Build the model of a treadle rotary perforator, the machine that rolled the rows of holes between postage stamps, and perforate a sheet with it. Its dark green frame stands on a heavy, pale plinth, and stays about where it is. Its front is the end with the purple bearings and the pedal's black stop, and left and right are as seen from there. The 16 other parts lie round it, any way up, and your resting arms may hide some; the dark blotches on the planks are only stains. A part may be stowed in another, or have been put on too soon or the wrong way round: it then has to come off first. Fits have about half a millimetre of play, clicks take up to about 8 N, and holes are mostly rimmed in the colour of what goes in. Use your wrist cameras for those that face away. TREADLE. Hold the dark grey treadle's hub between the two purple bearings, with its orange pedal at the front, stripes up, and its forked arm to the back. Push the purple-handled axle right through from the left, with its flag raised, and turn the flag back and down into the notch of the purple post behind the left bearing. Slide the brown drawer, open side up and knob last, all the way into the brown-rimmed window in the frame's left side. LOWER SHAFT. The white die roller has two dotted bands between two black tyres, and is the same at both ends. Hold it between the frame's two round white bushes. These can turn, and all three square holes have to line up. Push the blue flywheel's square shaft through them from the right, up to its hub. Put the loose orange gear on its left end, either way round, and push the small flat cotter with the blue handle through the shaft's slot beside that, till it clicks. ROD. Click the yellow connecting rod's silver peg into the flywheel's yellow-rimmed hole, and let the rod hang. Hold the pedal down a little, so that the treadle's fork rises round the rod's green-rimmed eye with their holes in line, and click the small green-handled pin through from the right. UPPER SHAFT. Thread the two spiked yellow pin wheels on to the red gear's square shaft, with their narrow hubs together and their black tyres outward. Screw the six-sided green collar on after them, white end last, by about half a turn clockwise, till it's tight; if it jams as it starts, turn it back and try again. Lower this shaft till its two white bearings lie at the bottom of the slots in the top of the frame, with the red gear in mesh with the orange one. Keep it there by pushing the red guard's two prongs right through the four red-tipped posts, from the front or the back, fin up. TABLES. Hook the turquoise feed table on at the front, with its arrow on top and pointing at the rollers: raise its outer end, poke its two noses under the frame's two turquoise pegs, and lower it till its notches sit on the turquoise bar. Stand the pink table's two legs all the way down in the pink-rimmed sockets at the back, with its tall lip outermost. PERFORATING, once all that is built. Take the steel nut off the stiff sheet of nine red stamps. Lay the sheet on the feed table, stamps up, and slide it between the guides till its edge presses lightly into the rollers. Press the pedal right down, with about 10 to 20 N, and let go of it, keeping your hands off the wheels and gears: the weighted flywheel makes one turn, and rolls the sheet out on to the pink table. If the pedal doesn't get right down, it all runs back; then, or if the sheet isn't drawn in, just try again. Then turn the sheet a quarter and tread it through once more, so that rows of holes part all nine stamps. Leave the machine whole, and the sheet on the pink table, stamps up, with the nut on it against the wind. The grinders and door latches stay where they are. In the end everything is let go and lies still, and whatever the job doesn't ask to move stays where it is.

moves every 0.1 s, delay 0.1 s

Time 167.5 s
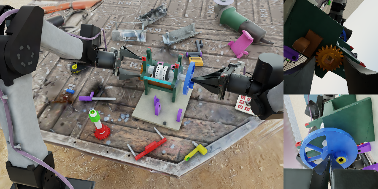C551 R529616353414512550492593464000 L492616370595532504524419554050

R487498508
R488498508
R488500507
R487500507
R489501506
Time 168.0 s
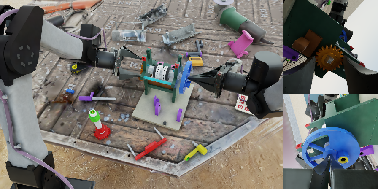C551 R526615355414511550492593465000 L492616370595532504524419554050

R490501506499499502500
R491502505
R491502505
R493504504
R493505504
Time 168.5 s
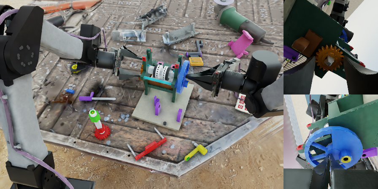C551 R525614355414510550491594466000 L492616370595532504524419554050

R494505504
R494505504
R495505503
R497504501
R498503501
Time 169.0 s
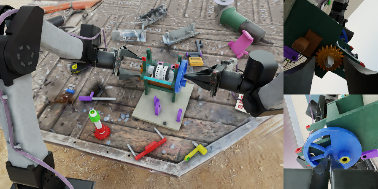C551 R523614356414510550490593465000 L492616370595532504524419554050

R498502501
R498502501
R499502501 L500500500499500500514
R499502501 L500500500500500500514
R504499494 L495495506502499500512
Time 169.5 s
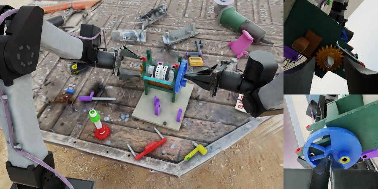C551 R523614356414510550490593464000 L492616370595532504524419554056

R510496488500499500500 L489490512505499500500
R516498486 L480487511505499500500
R521498485502499499500 L473484513508499499500
R521494488503500499500 L466485513509496505500
R517492489504499499500 L464487512509495512500
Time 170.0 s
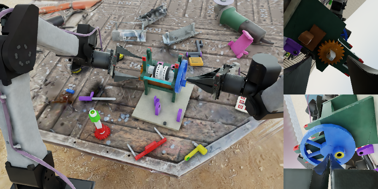C551 R526616354414511550490592462000 L487616369594534503525424560063

R508494495503499499500 L463489511508492523494
R503498502502500499500 L461493512508490532493
R503498503 L458498512505486539493
R504498503 L455503512502484543500
R504499501 L455507511501482545495
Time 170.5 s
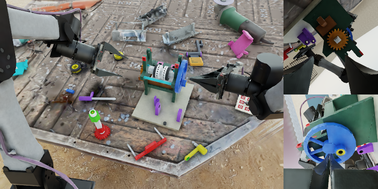C551 R528616354414511550490592463000 L475612367578562509541438567055

R504500501 L455509510501482547500
R504500501 L453509510501480548494
R504500500 L451508510503479548500
R504499500 L450507505505478549500
R503499500 L449506500507477549500
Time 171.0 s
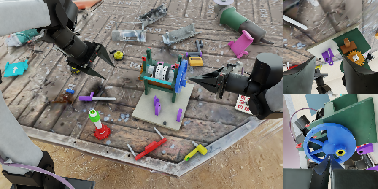C551 R528616354414511550490592462000 L462615365537592516554465576047

R503498500 L448506503511477549500
R502498500 L444509505513477549500
R502498500 L440520505512478550500
R501498500 L439525505512479551500
R501498500 L440524504515482549500
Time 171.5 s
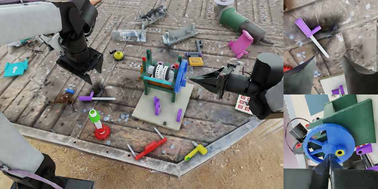C551 R528616354414511550491593463000 L450618364479593528551486585047

R500498499 L442525504517484548500
R500498499 L447524503514487541500
R500498499 L453521503511490534500
R500498499 L458514505506493525500
R500498499 L461510503501495518500
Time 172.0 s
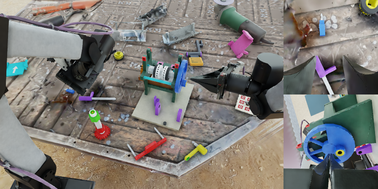C551 R529616354414511550491593463000 L434630365434565537542491590047

R500498499 L471509502498497512500
L477510499495498508500
L484510497495499507500
L486508497495499506500
L487507496495499506500
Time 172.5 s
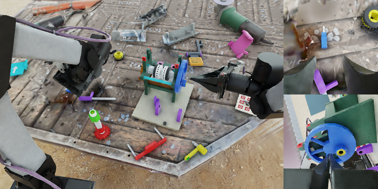C551 R529616354414511550491593464000 L430631366429560538541491591047

L488507497495499506500
L488507497496499506500
L488507497496499506500
L490504498497499505500
L493501499498499504500
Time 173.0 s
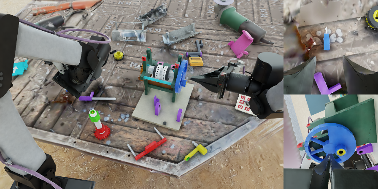C551 R528616354414511550491593464000 L428633366428559536541494591047

L496499500
L498499500
L499498501
hold
hold
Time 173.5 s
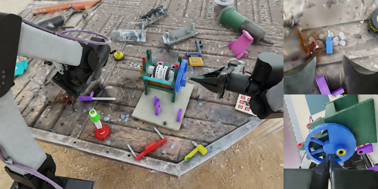C551 R529616354414511550491593464000 L427633366426557535540496591047

hold
hold
hold
L501499502
L501499502
L501499502
L501499502
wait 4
L498503501
L495505502
L490509503499500501500
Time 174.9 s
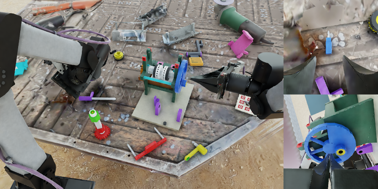C551 R529616354414511550491593464000 L426633366426557535540496592047

L487513503
L488514499497500501500
L490513494495501501500
L495511491495501501500
L498510491496501501500
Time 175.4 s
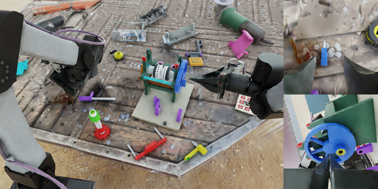C551 R529616354414511550491593464000 L422635370425556535538494592047

L499509491497501501500
L499508491497501500500
L499508491497501500500
L499507491497501500500
L500505493
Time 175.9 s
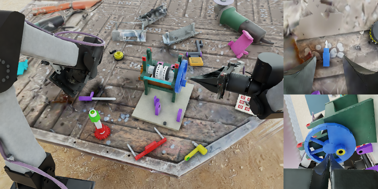C551 R529616354414511550491593464000 L422636369425557534539496592047

L501503497
hold
hold
hold
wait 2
L500499500500500500460
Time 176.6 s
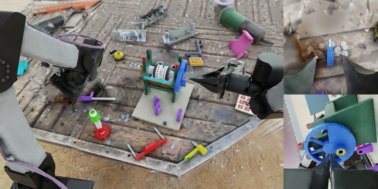C551 R529616354414511550491593464000 L422637368425557533539497592047

L500499500500500500460
L500499500500500500473
L500499500500500500489
L500499500501500500490
L500499500500500500490
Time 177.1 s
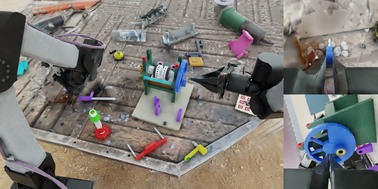C551 R529616354414511550491593464000 L422638368425557533539497592011

L502486507504500499490
L504472513507500499490
L510462513507502497490
L516454515507503495490
L526450514505504488490
L537450512502504481490
L546457511496504474490
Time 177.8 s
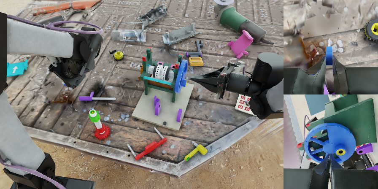C551 R529616354414511550491593464000 L424627368428562533541499591011

L552464511492504468490
L560467510491504464490
L566470509490503462490
L567474508488501460490
L566475508487499459490
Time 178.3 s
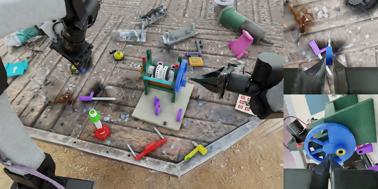C551 R529616354414511550491593464000 L442611369457587524545498589011

L568477507486499459490
L569478506485498458490
L574480503483498458490
L579480500482498458490
L576482500482497459490
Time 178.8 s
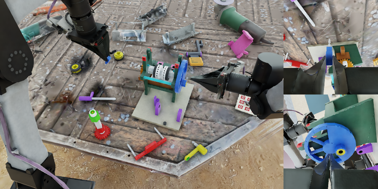C551 R529616354414511550491593464000 L465604370502600502544497590011

L573482500481496461490
L559491498483496468490
L547500497485497475490
L530495496492497483490
L519488496497498488490
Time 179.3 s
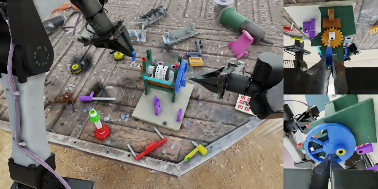C551 R529616354414511550491593464000 L483603370538591484541499591011

L512496496496498493490
L510504498495498496490
L509504499496498497490
L508503499496498497490
L508503499496498498490
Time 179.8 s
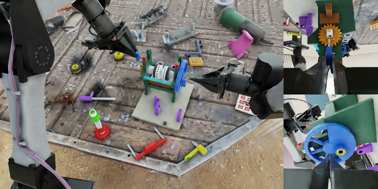C551 R529616354414511550491593464000 L485603370543589483540499592011

L507502499496498498490
L507502499496499498490
L507502498496499498490
L507502500497499498490
L505500500
L503499500
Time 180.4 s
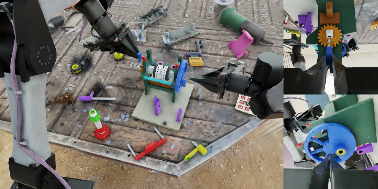C551 R529616354414511550491593464000 L487604369544588480539501592011

L501498501
hold
hold
L500499502
L500498502
hold
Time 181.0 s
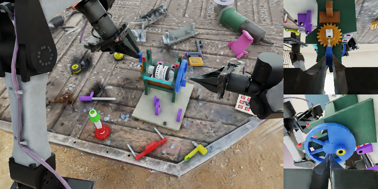C551 R529616354414511550491593464000 L487605369545587480538502592011

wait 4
L499501499
hold
hold
L499501498499500500490
L499501498
L499502499
L499502499
L499503499
L499503498
L499503498
L499503498
L500503498
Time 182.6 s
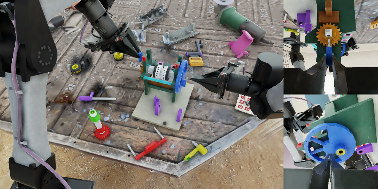C551 R529616354414511550491593464000 L487604370545587480538501592011

L500503498
L500502499
hold
L500500501
hold
